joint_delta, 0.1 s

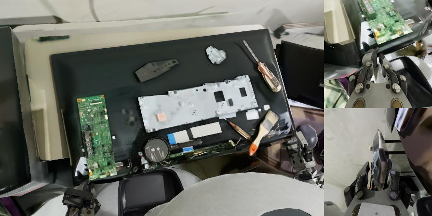R joints -112 -87 137 -63 29 -42 68, 183 -440 23, 99 8 -7, -6 -2 -100, 50. L joints 144 -81 -92 -100 96 -13 25, 125 237 7, 81 -29 -52, -33 -94 0, 0. Camera 177 179 911, 16 -20 -97, -14 -97 18

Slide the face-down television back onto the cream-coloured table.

R508518508510512500506461
